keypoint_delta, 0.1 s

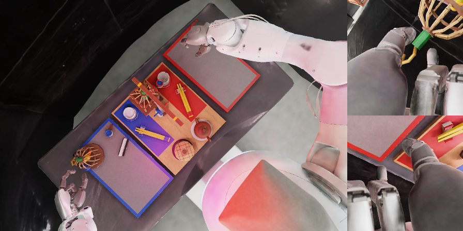R 84 859 360, -1 100 0, 72 1 -69, 42, tips -51 -68 200, -48 -120 200, -25 -78 96, -5 -80 91, 13 -87 81. L -384 849 -166, 23 57 79, -96 -2 29, 32, tips -47 74 196, -46 114 196, -27 76 99, -5 79 94, 13 84 84. Camera 1010, 0 100 9, 100 0 0

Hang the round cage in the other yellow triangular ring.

R500500500496500503503500497t500499500 L484497512496498502505497500t500500500i500500500m500500500
